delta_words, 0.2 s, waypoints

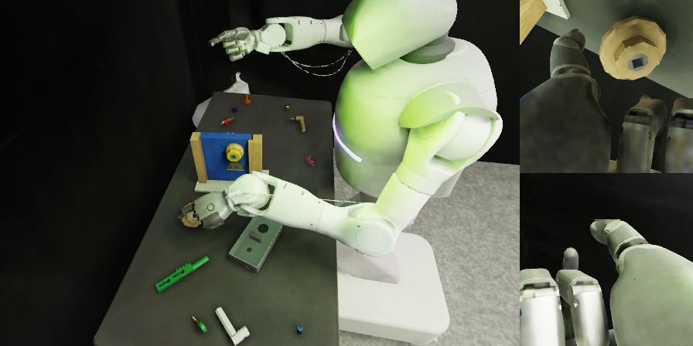R -143 407 1002, -53 -23 -81, 71 -65 -28, 28, tips -51 -72 199, -47 -106 197, -29 -73 101, -9 -76 96, 11 -84 87. L -185 757 570, -35 86 38, -75 -1 -66, 90, tips -59 45 197, -60 153 196, -23 80 98, -2 81 92, 15 86 84. Camera 826, 0 72 70, 100 0 0

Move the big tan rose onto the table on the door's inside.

R left 1 up 3 away 2 tipaway 0 open 2t500500500i500500500 L left 4 down 2 near 2 tipright 1 open 3t500501500i500499500m500500500
